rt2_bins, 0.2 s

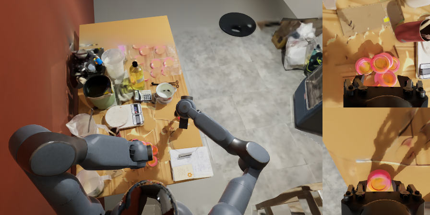R 609 -117 21, 36 -2 -93, 5 100 0, 53. L 336 115 117, 33 12 -94, 91 21 35, 72. Camera 16 -27 1146, 49 3 -87, 7 -100 1

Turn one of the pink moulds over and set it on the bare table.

0 128 128 128 128 128 128 151 128 128 128 128 128 128 77
